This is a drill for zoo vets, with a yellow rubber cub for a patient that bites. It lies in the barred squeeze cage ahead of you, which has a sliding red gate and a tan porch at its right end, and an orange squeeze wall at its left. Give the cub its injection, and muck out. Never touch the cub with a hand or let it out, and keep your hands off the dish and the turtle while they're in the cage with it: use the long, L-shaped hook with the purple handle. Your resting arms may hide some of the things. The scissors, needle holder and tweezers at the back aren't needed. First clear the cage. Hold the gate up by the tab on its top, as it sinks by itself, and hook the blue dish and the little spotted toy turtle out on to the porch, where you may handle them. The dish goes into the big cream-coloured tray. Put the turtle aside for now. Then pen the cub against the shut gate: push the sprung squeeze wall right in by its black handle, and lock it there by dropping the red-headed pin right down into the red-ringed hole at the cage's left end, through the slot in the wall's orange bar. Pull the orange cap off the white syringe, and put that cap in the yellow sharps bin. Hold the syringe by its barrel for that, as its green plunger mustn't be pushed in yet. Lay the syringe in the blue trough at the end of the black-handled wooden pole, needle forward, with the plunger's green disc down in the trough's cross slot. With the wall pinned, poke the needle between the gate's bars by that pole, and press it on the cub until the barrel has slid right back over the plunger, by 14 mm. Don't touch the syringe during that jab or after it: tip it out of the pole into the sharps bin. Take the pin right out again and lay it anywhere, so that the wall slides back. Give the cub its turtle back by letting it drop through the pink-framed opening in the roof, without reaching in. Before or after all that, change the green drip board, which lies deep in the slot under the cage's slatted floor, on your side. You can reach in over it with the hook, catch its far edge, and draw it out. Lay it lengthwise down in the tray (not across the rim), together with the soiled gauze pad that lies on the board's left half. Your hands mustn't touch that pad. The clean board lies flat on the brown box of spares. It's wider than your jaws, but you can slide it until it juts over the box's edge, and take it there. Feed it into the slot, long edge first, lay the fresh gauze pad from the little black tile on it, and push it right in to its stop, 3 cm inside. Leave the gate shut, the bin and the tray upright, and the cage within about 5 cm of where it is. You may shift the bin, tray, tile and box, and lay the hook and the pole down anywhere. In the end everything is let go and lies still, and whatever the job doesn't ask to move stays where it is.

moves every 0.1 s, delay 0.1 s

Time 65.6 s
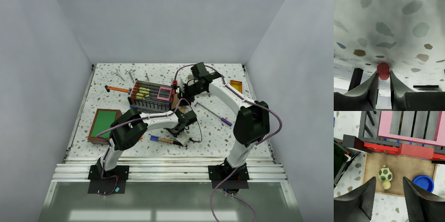C561 R516680367429570505505498600043 L501714346489596526433512426017

R497521493497498500500
R497521493497498500500
R497520492497498500500
R499517493497498500500
R500514493497499500500
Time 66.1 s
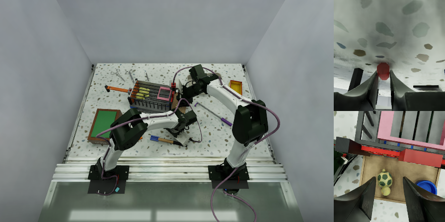C561 R515683368429570505504497600043 L501714346489596526433512426017

R502513493496499499500
R502513492496499499500
R502513491496499499500
R502512492496499499500
R501508494
